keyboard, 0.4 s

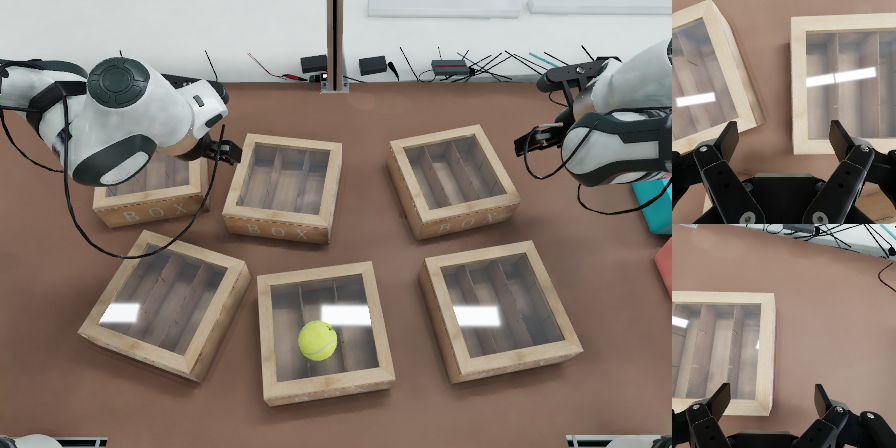R 413 686 589, -10 92 39, 97 1 24, 88. L -248 681 558, 4 91 41, 99 3 -16, 88. Camera 881, 0 86 51, 100 0 0

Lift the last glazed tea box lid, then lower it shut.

-
